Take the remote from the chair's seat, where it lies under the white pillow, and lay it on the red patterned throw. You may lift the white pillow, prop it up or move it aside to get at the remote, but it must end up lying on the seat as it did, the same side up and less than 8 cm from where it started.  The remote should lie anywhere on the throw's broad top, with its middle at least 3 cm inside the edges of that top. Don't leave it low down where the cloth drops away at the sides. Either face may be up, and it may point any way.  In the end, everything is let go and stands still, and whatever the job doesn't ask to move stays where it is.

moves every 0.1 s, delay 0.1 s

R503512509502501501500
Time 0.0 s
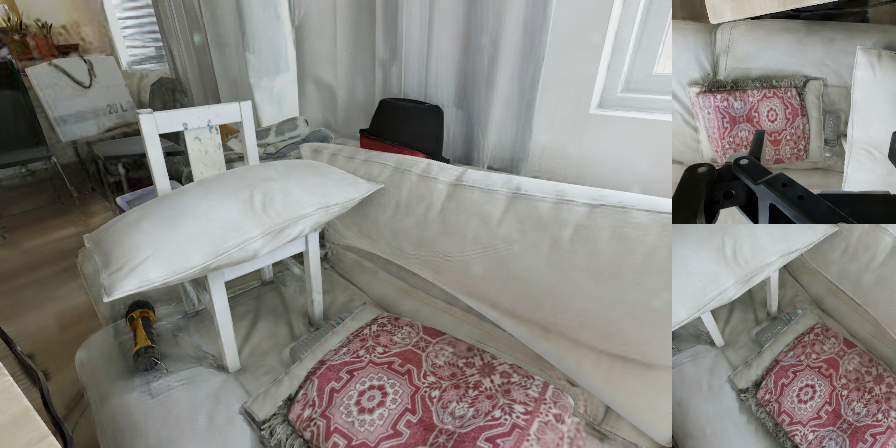C527 R456458337494600492432502573089e373404263

R506523518504501502500
R508534527506502504500
R506530524505502504500
R507531525506502504500
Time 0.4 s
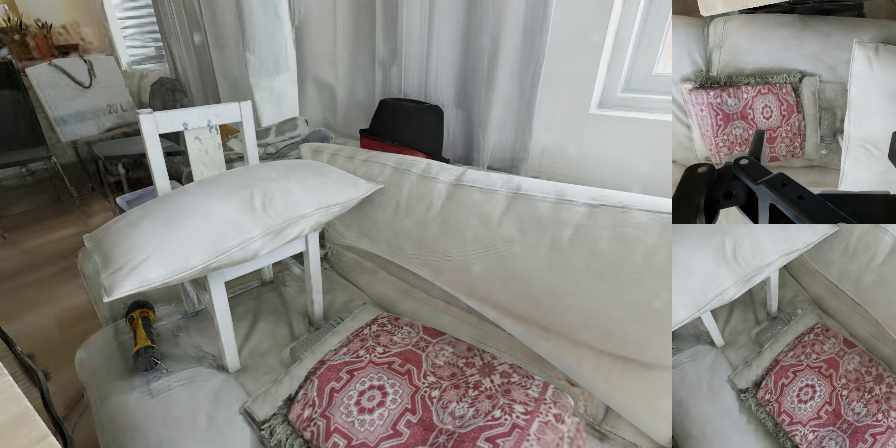C527 R458465342492600495432499573089e375404264

R507531528507502504500
R507534531508503504500
R505527525506502504500
R506528525506502504500
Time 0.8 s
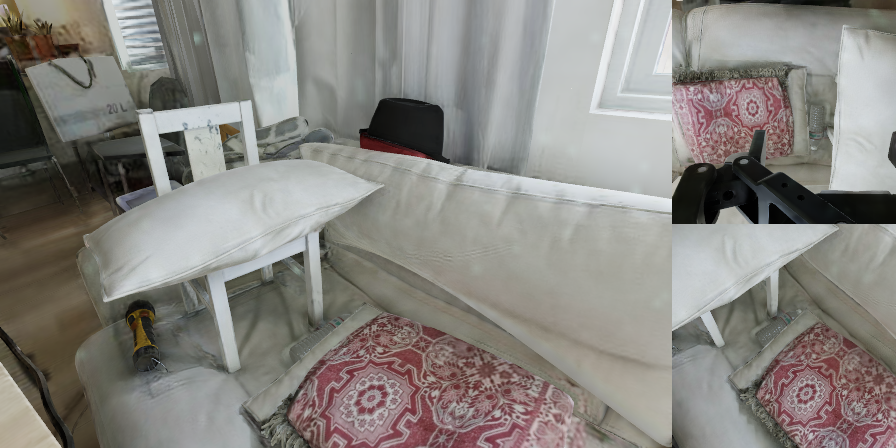C527 R460474348490599499433494574089e379402267

R507530528507502504500
R508534532508502504500
R506527525506502504500
R506529525506501504500
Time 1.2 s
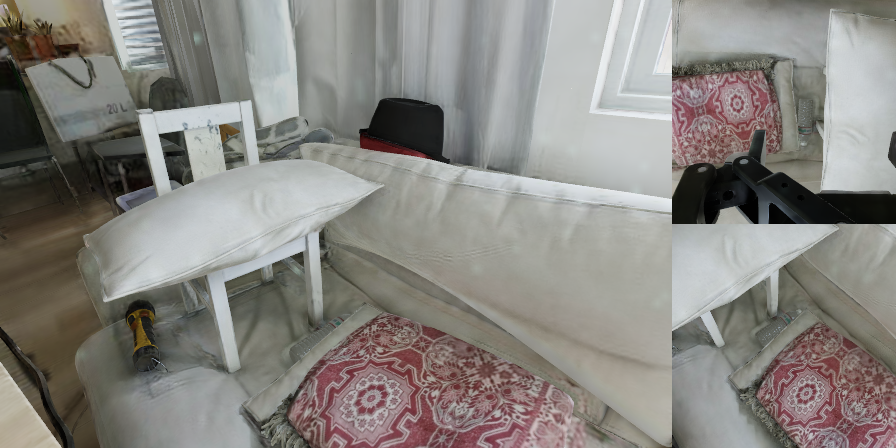C527 R462484356486599505435487575089e384400272

R507530527507501504500
R508534531509501504500
R507527524507501504500
R508528525507500504500
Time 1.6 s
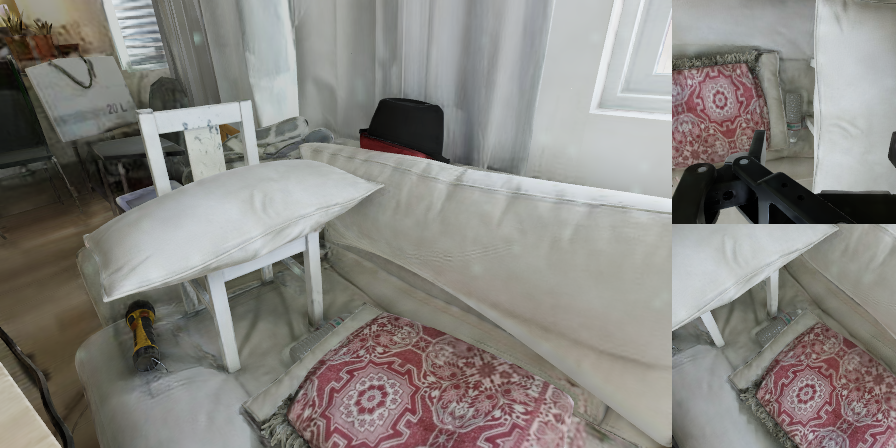C527 R463492363483598509437482576089e389399277

R509529527507500504500
R510533531508501504500
R508527525507500503500
R508530525507500503500
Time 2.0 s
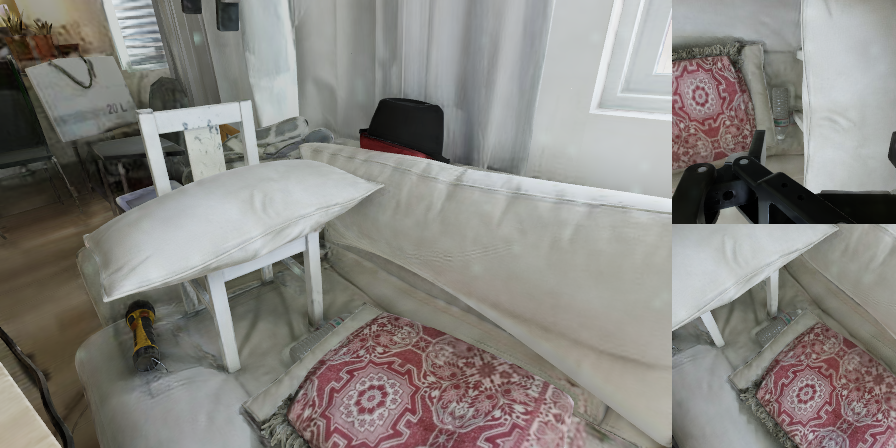C527 R466502371479597515439475575089e395399284

R509531527508501504500
R510534530508501504500
R509526523506500503500
R510528524507500503500
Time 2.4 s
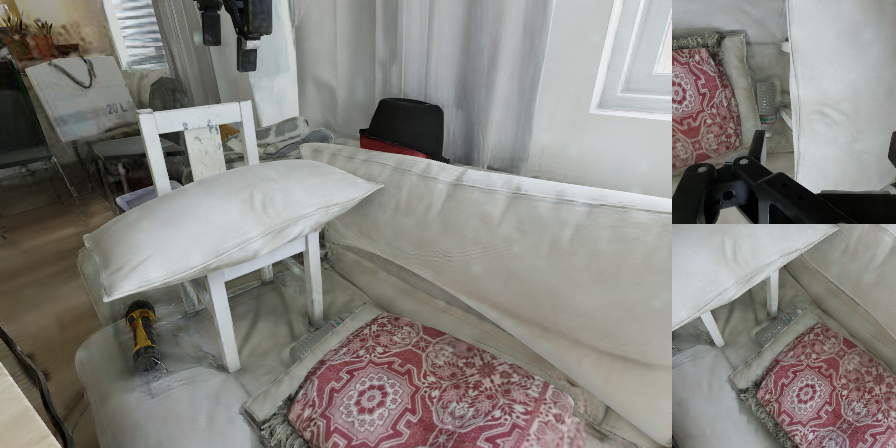C527 R467511376476595521441469575089e400399290

R512529527509501504500
R513530528509501505500
R515535528510501506500
R516538529511501506500
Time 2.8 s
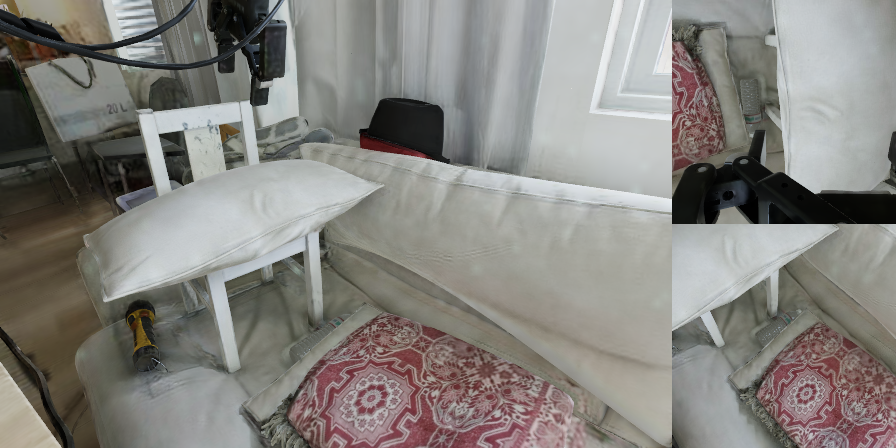C527 R468520382471592528444460573089e406401297

R515535526510500505500
R516537525511500506500
R516538524513501507500
R516531520511501505500
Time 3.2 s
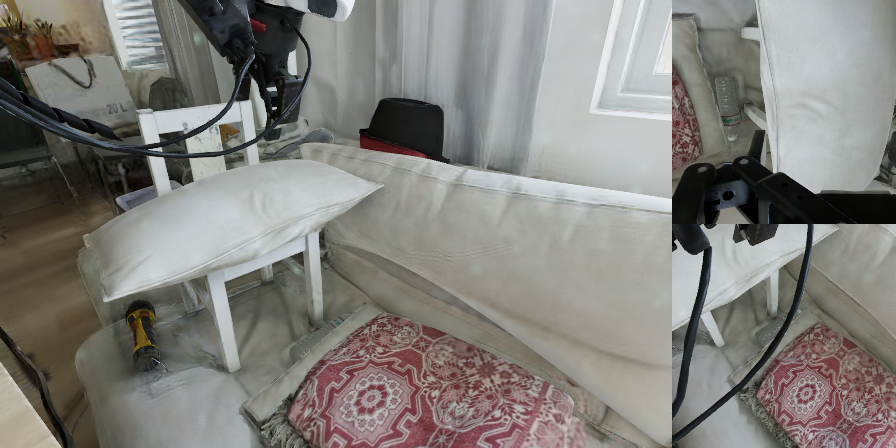C527 R469531388465586537449449569089e414405307

R515534517513501507500
R512536518515500509500
R510526515513500508500
R510530513515500509500
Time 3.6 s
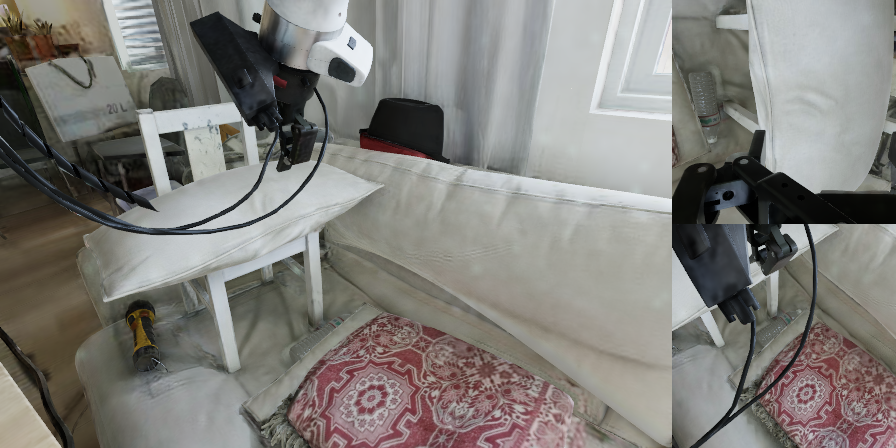C527 R471542392459579546454438564089e422411315

R509532513517500511500
R507536512521500513500
R508541508522500515500
R509543506523501515500
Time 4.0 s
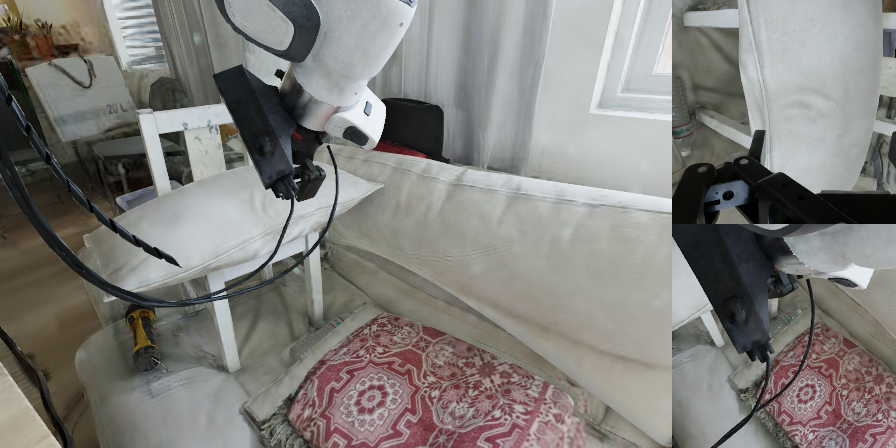C527 R471554393450563559464423553089e435421320

R510543506524501516500
R510543507525501516500
R510542508525501515500
R505541516524502514500
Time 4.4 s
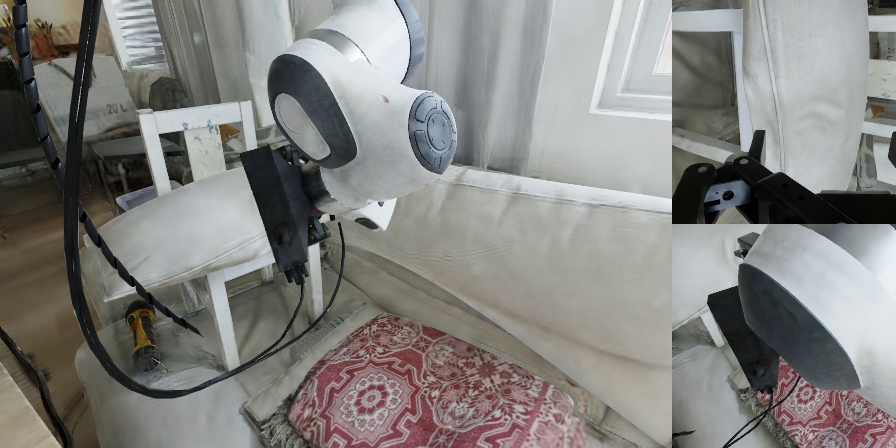C527 R470567391441540570479409535089e450438322

R500540523523502514500
R493535532520502512500
R490529536516501509500
R491521535513501506500
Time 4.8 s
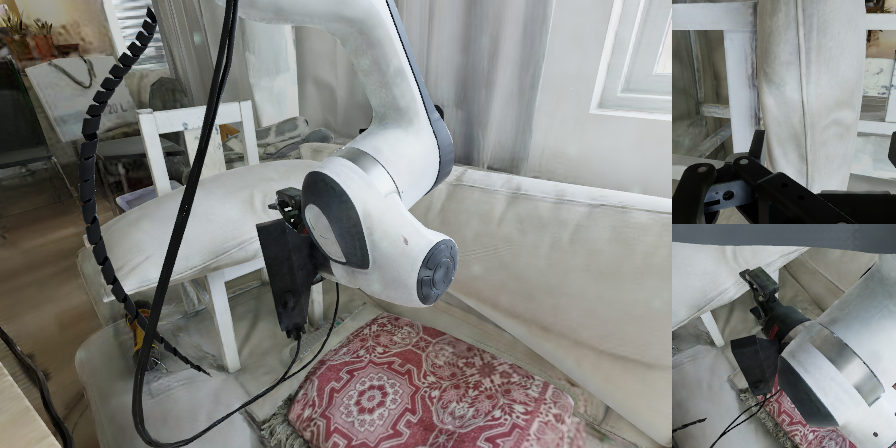C527 R466579397438519576493402519089e460457322

R495512529511501504500
R498504524508501502500
R500500520506501501500
R500498517505502501500
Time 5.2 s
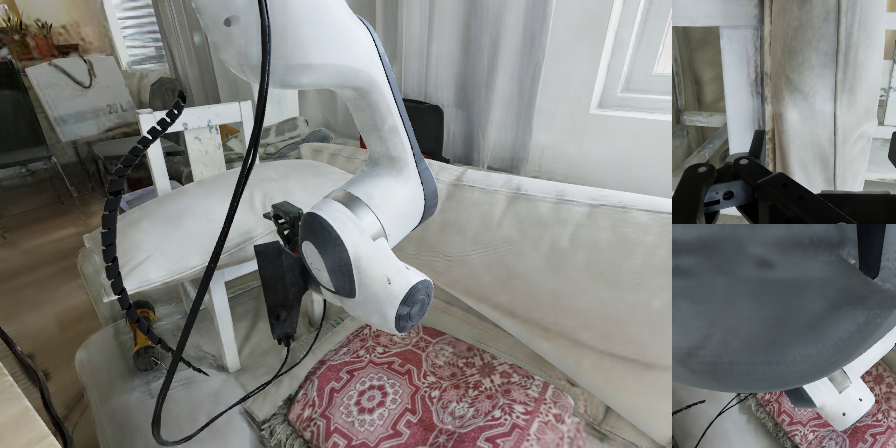C527 R462584403437513577497401514089e462466324

R500497516504502500500
R499498514504501500500
R499499513503501500500
R499500513503501499500
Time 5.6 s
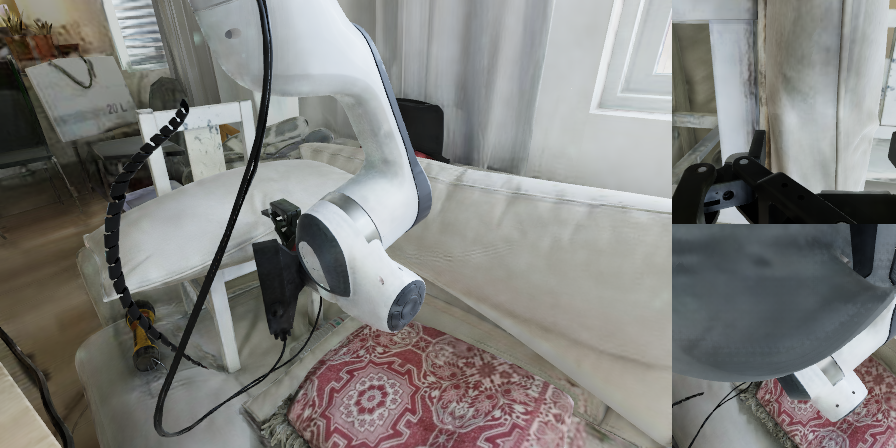C527 R461584406437510577498401511089e462468325

R499501513
R500501512
R501501509
R503501507
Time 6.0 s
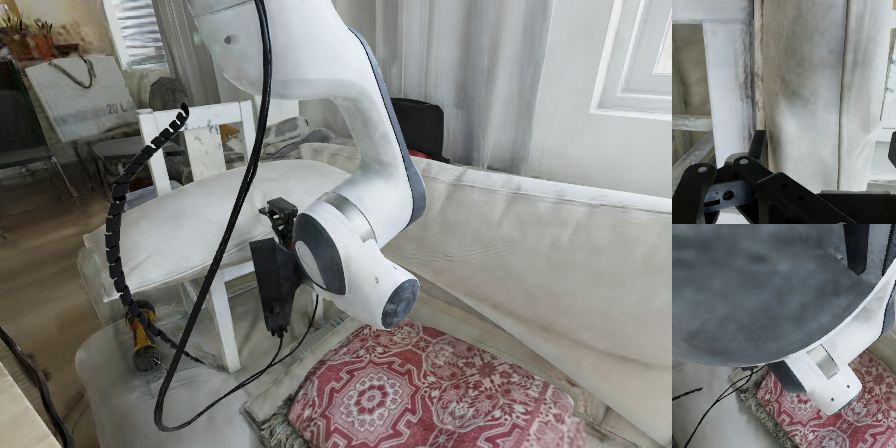C527 R459584409437509577499401510089e462469326

R505501506
R505501506
R505501505
R505501505
R505501505
R505501505
R505501505
R504501505
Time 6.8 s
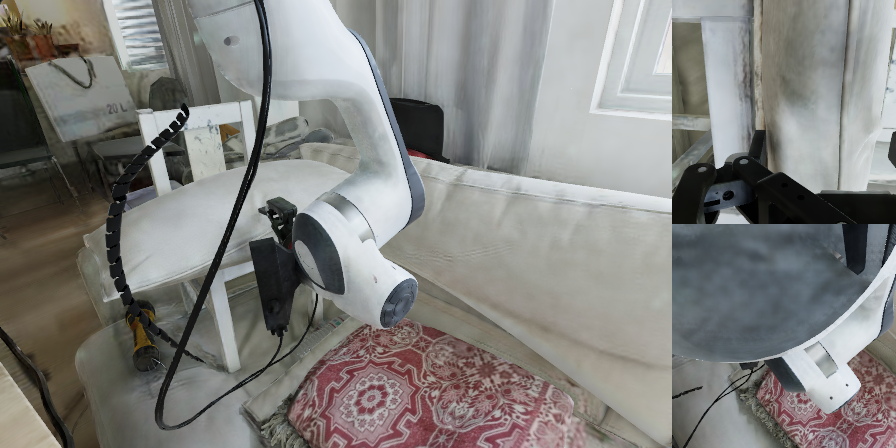C527 R459584409438509578498400510089e462469326

R502501503
R501501502
hold
hold
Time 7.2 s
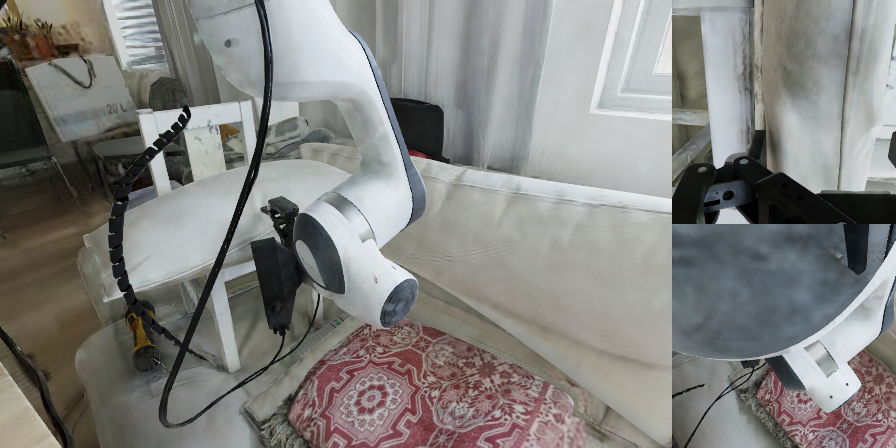C527 R460584410438509578497400509089e462469326

hold
R497500503
R495499506
R492498509
R491497510
R493498507500500500489
R496498503499500500489
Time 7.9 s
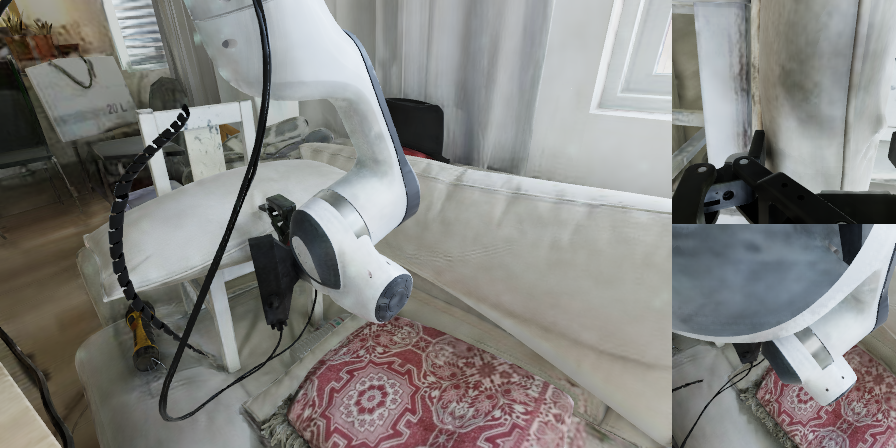C527 R458584413438509578497400509088e461469327

R498498500499500500492
R499498498
R499498498
R499498498
R499498498
R499498498
R499498498
R499498498
R500498497500500501488
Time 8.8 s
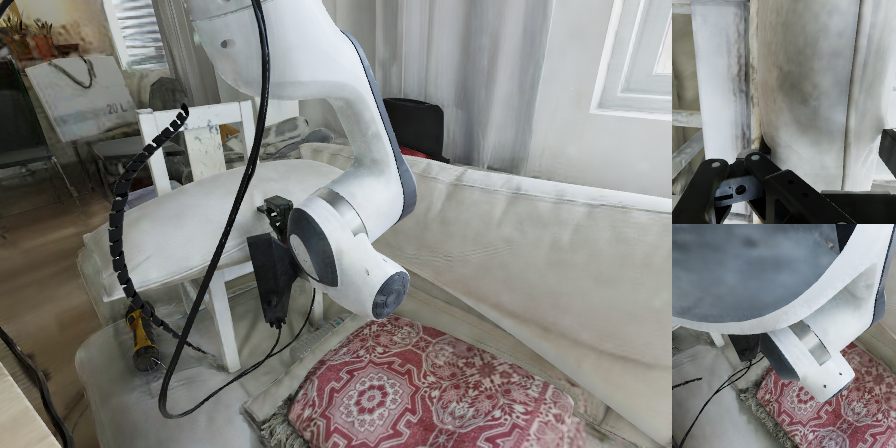C527 R458584414438509578497400509078e461469328

R500497496500500501488
R501497496500500501474
R500498495499500501483
R500499495499500501460
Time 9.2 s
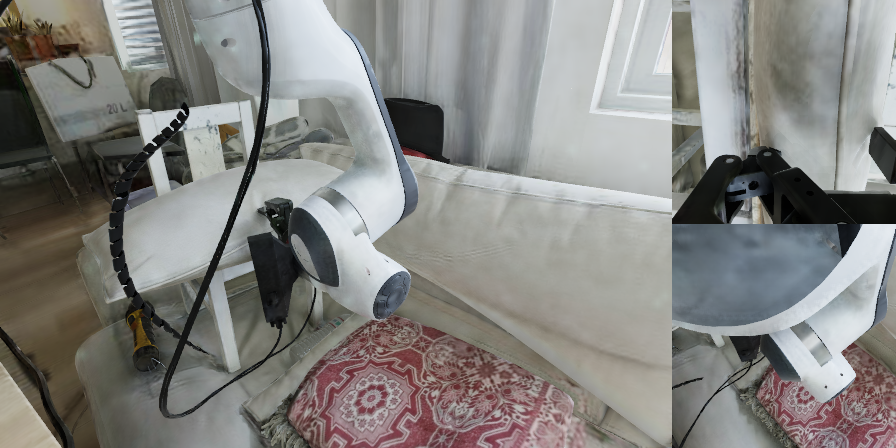C527 R458583414438509578497400508064e461469327

R499499495499500501460
R500499495499500501460
R500499495499500501460
R500499495
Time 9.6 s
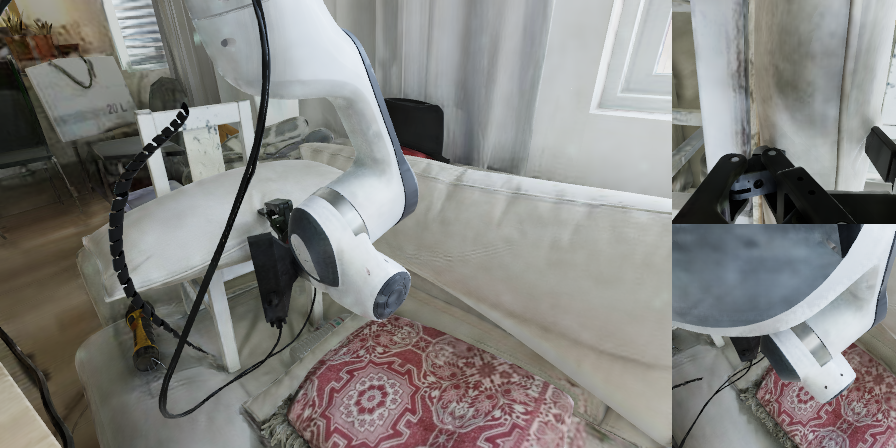C527 R458583414438508578497400508061e461469327

R500499495
R500499495
R500499495
R500499495
R501491496495499498490
R501483498491498495490
R502476500487497492490
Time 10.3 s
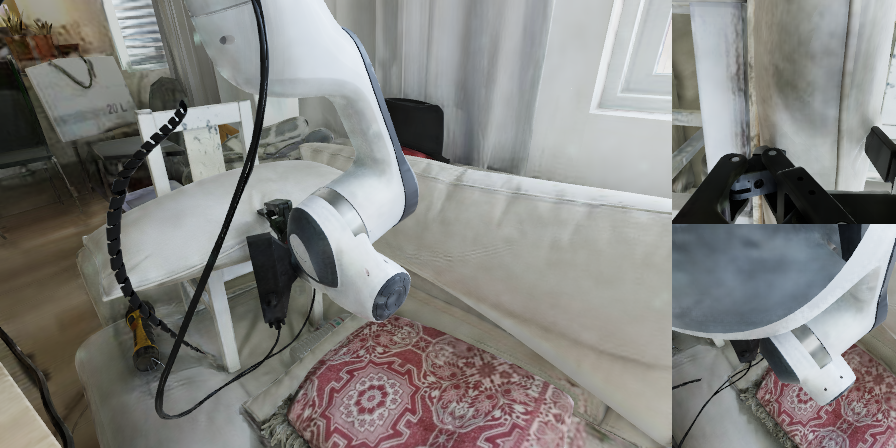C527 R458583413439509579498401510061e461467327

R502470502484496489490
R500465504482496488490
R499464504481496487490
R496462504480496486490
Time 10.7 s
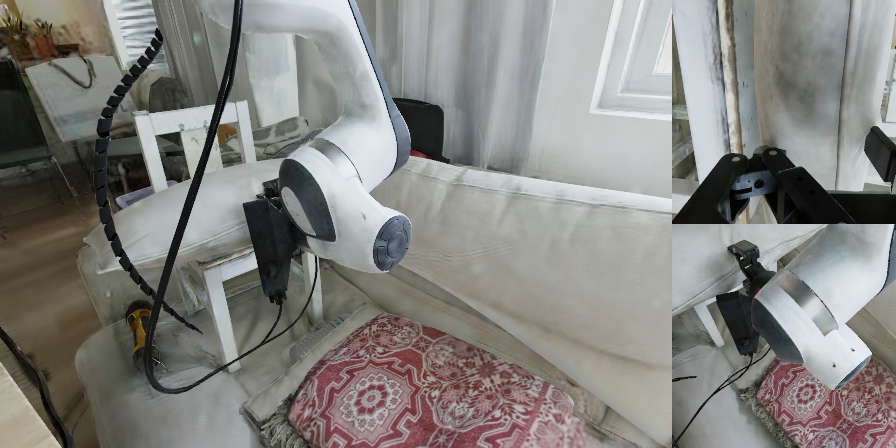C527 R459573415439525575489403523061e454451329

R494460504480496485490
R492458505480496484490
R491457506480496483490
R490456506480496483490
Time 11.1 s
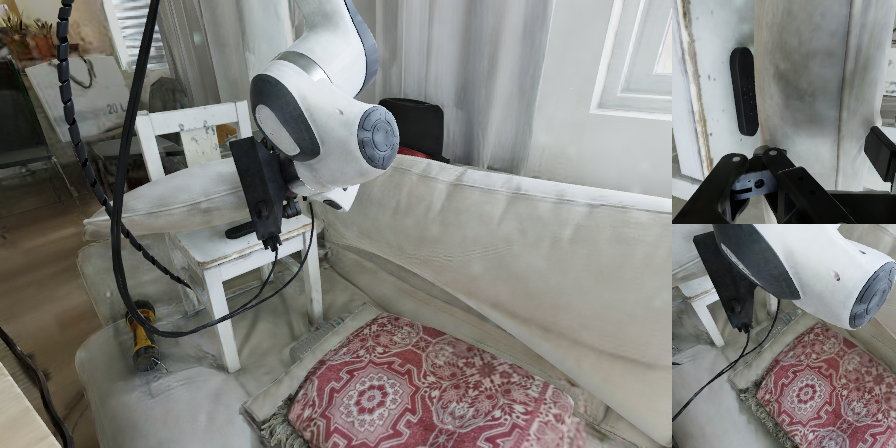C527 R458562418441542569479410537060e444436329

R490455506481496483490
R493468502486497487490
R495481499492497491490
R498493496496498495490
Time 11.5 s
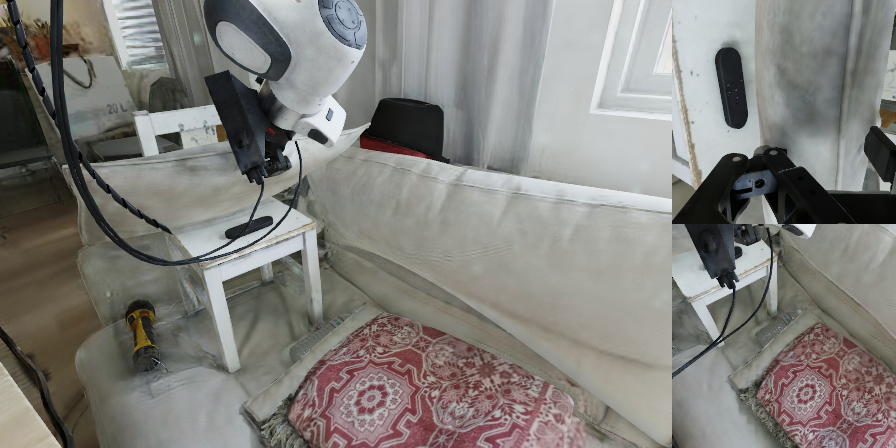C527 R456549421448561559467421552060e431423328

R500500496498498497490
R501502498499497498490
R500501500499497498490
R500501500499497498490
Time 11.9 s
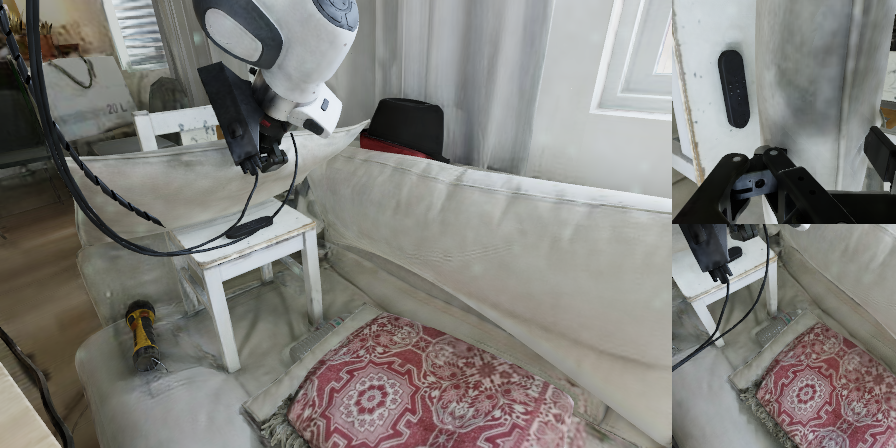C527 R456549420449562559467422553060e429420327

R492483512493496492490
R484465523488496487490
R475450534483495482490
R469440542480496479490
R465441546480497479490
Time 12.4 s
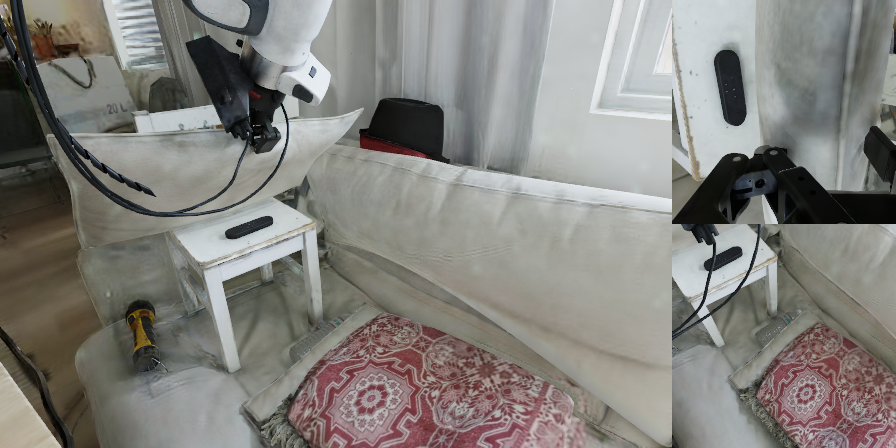C527 R452542425454573550459432561060e422416326

R465445548481497480490
R470456546483498483490
R476466545484499485460
R483474542487499488460
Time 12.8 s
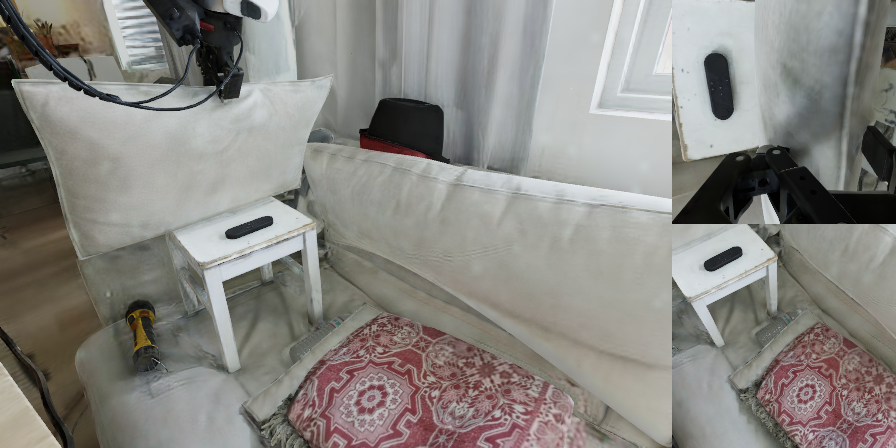C527 R440527436469590531445456571057e409411325

R483478544486499488460
R481481547485499488460
R484484544487499490490
R481487547486499489490
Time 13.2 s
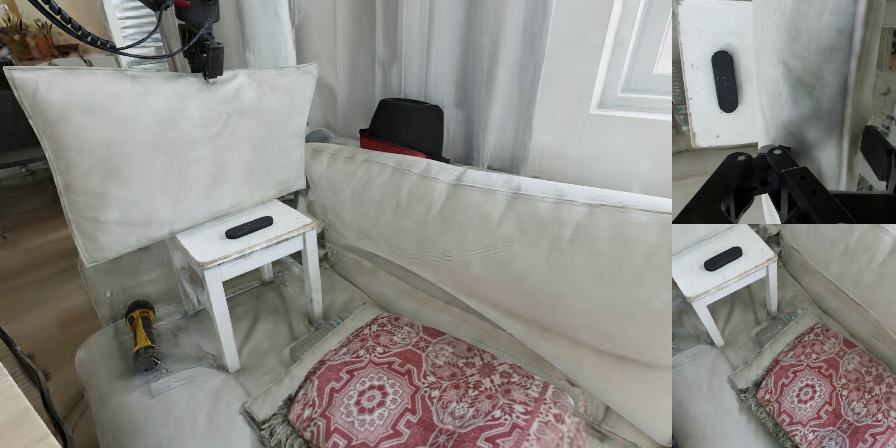C527 R433522443481597518440474576056e405413330

R482489547485499488490
R485491543487499489490
R486494542488499489490
R488497537489499489490
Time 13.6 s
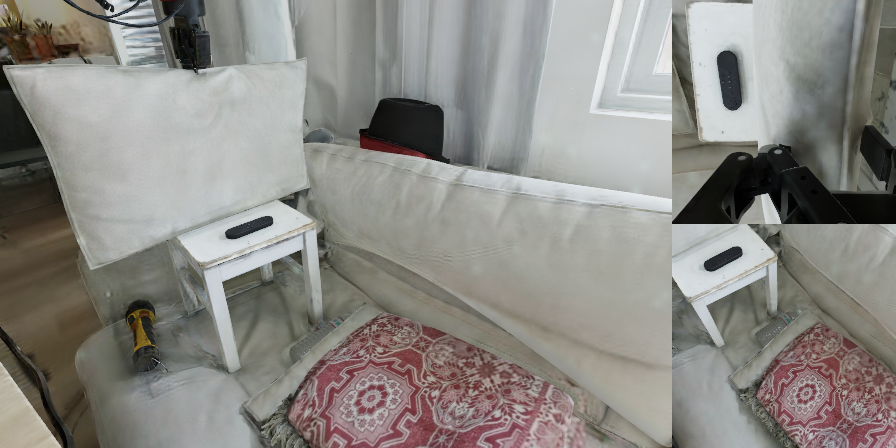C527 R427521452490599504438491578055e402419339

R491497533489499490490
R492497530490499491490
R495497526492500492490
R497498522494500493490
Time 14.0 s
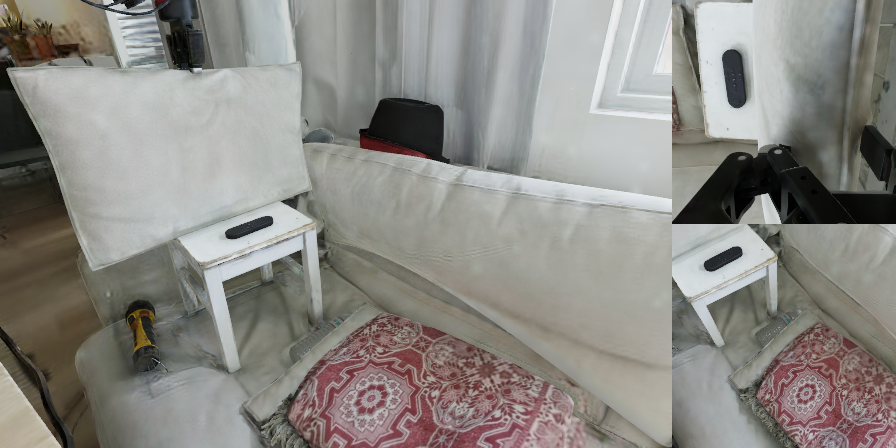C527 R423523457498600494437503578055e400426347

R498499519496499494490
R498500516496499495490
R498502515496499495490
R497504514497499495490
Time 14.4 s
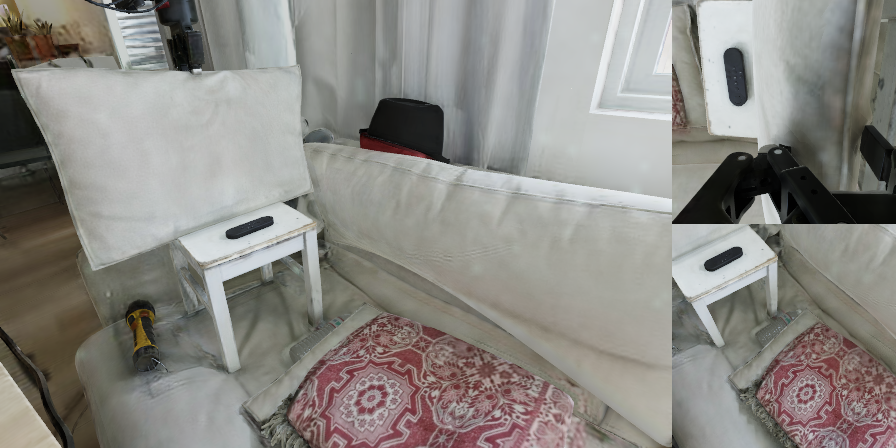C527 R422524460501600490438508578055e399431351

R498503512497499495490
R498502511498499496490
R498501509498499497490
R499501509498499497490
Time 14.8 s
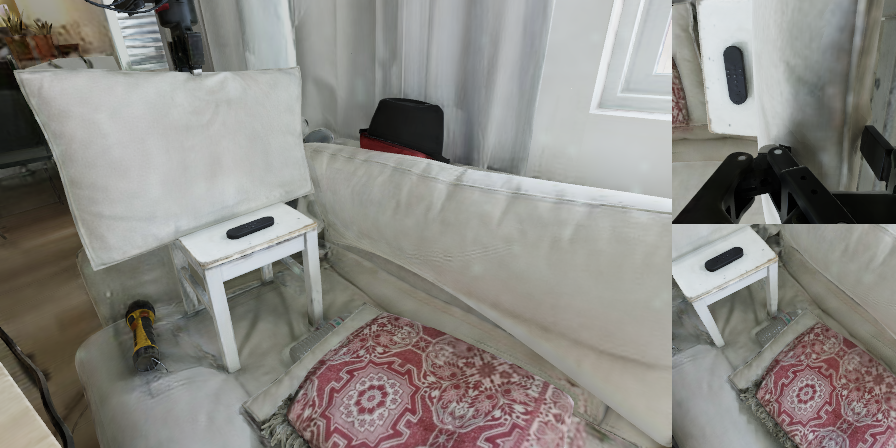C527 R422524461502599490438509578055e398432352

R498501508498499497490
R498501508498499497490
R498501508498499497490
R498501508498499497490
R498501508498499497490
R498501508498499497490
R498501507498499497490
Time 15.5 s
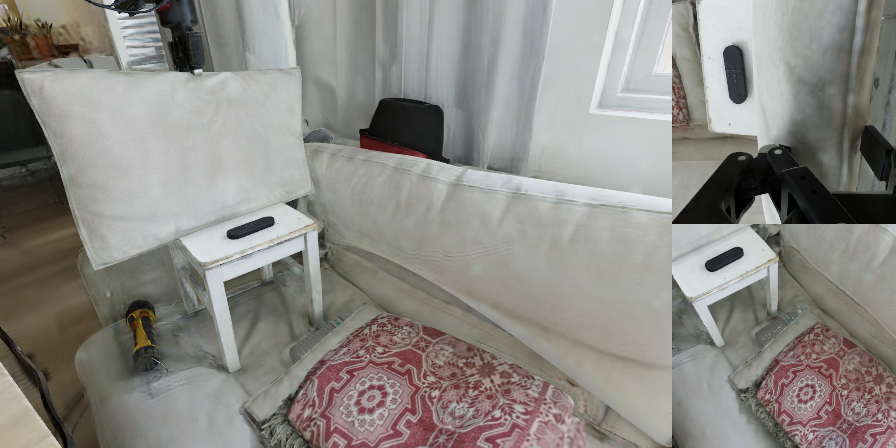C527 R422524461503599490438510577055e398433352

R498500507498499498490
R499500506
R499500506
R499499505
